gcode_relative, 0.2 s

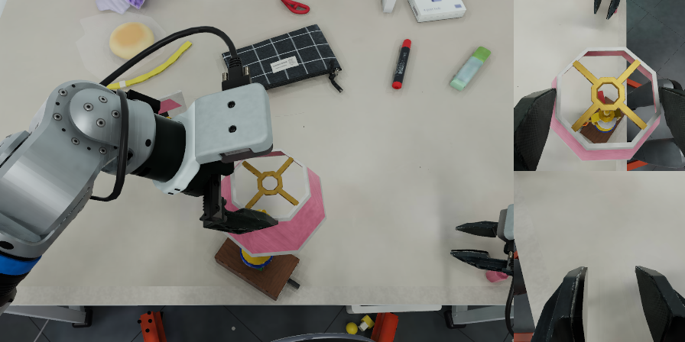R 202 -300 68, 42 68 -59, 85 -52 1, 39. L 234 1 320, -5 -74 -68, -100 8 -2, 75. Camera 76 32 671, 43 -7 -90, -15 -99 0

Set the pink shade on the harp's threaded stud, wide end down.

T1 G91 G1 X-14.1 Y-18.8 Z-1.2 A-4.6 B3.1 C-2.3 S38.7
T2 G91 G1 X-2.0 Y0.7 Z-22.6 A0.5 B0.4 C-0.2 S34.5
